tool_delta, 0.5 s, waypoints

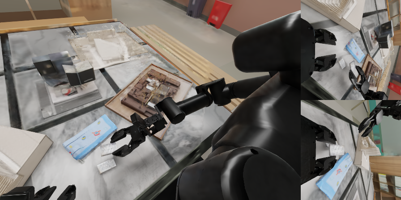R -94 646 234, -82 45 -35, -35 10 93, 50. L -232 580 60, -5 74 67, 100 0 7, 40. Camera 732, 10 75 65, 99 -13 0

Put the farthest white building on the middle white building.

R481456521510494481459 L500500500500500500501
